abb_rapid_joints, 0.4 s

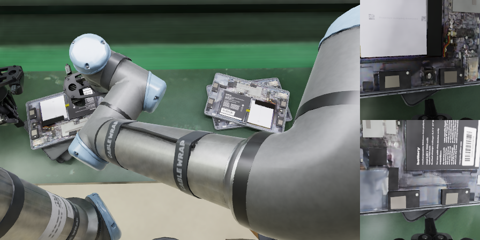R joints -29 -117 -100 -42 80 -48, 471 184 66, 25 8 -97, 92 30 26, 0. L joints -53 -97 -120 -67 95 108, 385 459 66, -24 -8 -97, -92 -31 25, 0. Camera 80 -4 747, 41 -2 -91, -2 -100 1
T_ROB_R: MoveAbsJ [-28.5,-116.9,-100.0,-42.0,79.7,-48.2], vmax, fine, tool0;
T_ROB_R: g_MoveTo 0.0;
T_ROB_L: MoveAbsJ [-52.5,-97.4,-119.8,-66.7,94.9,108.0], vmax, fine, tool0;
T_ROB_L: g_MoveTo 0.0;

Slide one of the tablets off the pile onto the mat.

T_ROB_R: MoveAbsJ [-28.4,-118.0,-100.6,-40.6,79.7,-48.0], vmax, fine, tool0;
T_ROB_L: MoveAbsJ [-52.7,-98.4,-121.0,-64.6,94.9,107.8], vmax, fine, tool0;
T_ROB_L: g_MoveTo 0.2;
